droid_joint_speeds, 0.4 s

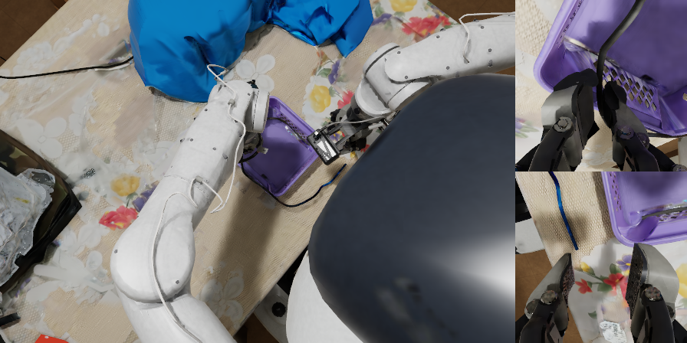R joints -152 -2 128 -139 -29 -21 51, 199 -213 117, 2 38 -92, 96 -27 -9, 45. L joints -1 -99 22 -64 -9 14 -70, 360 -72 74, -4 6 -100, -84 -54 0, 4. Camera 204 54 962, 10 -12 -99, -76 -65 0

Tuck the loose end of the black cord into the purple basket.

[-0.12, 0.47, -0.04, 0.04, 0.07, 0.29, -0.18, 0.68, 0.16, 0.11, 0.01, -0.10, 0.06, 0.22, 0.29, 1.00]
